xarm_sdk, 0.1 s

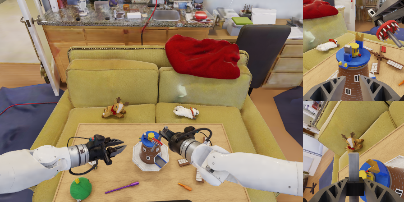R 490 -70 296, 78 45 -45, -9 -62 -78, 22. L 470 106 260, 44 -83 -34, -88 -47 0, 17. Camera -36 18 979, 73 -5 -68, -5 -100 2
right.set_servo_cartesian([489.6, -69.8, 296.3, -119.9, -26.0, -46.0])
right.set_gripper_position(216)
left.set_servo_cartesian([470.1, 106.4, 260.3, 180.0, -70.3, -61.8])
left.set_gripper_position(169)

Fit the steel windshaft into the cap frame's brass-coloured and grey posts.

right.set_servo_cartesian([495.2, -63.9, 300.8, -115.9, -24.2, -55.7])
right.set_gripper_position(0)
left.set_servo_cartesian([470.3, 106.4, 260.6, 179.9, -70.2, -61.7])
left.set_gripper_position(164)
